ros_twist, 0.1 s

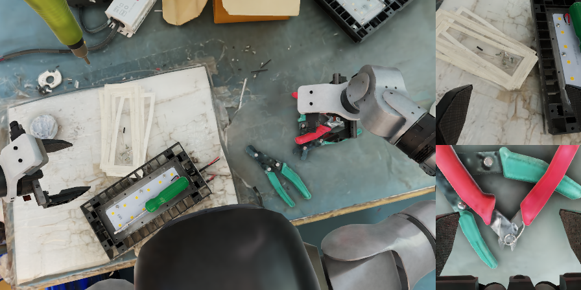R 233 -252 18, 6 11 -99, 96 -28 3, 82. L 229 214 93, 12 -73 -68, -96 -27 11, 82. Camera 93 0 663, 20 -5 -98, -23 -97 0

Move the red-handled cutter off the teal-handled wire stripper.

right_twist: {linear: {x: 0.000, y: -0.006, z: -0.022}, angular: {x: -0.02, y: 0.02, z: 0.00}}
right_gripper: {position: 0.082}
left_twist: {linear: {x: 0.000, y: 0.000, z: 0.000}, angular: {x: 0.00, y: 0.00, z: 0.00}}
left_gripper: {position: 0.082}
